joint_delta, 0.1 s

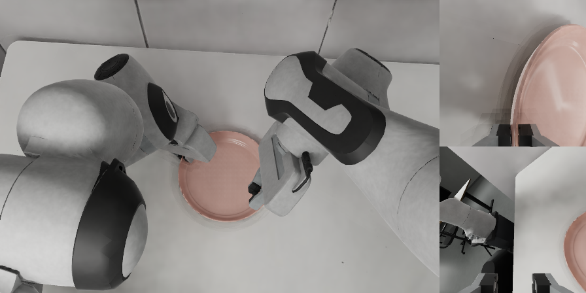R joints 29 10 -13 -130 45 102 -44, 377 -12 214, -57 53 -63, 75 3 -66, 28. L joints -9 34 1 -121 -40 137 95, 504 129 32, -22 -41 -89, -35 -81 46, 6. Camera 149 32 1015, 36 2 -93, 7 -100 0

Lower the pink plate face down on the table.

R500500500500500500500502 L466479542540603364359494
